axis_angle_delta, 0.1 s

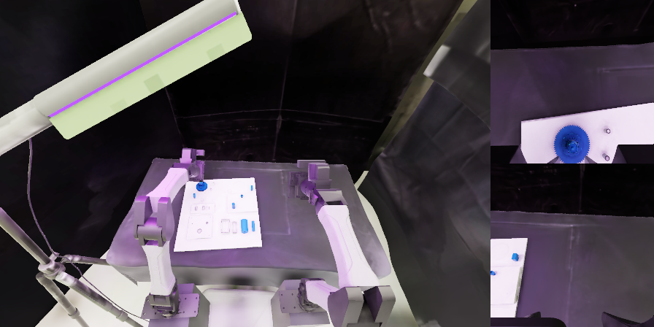R 335 -255 225, 75 -1 -66, -2 -100 -1, 74. L 513 201 93, 63 -7 -77, -10 -99 0, 29. Camera -102 -9 882, 67 -3 -74, -3 -100 1

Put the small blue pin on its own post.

right position: 0.0 0.0 0.0
left position: 0.8 -0.2 -0.8; rotation: -0.01 -1.00 0.00 0.5; gripper: 2.8
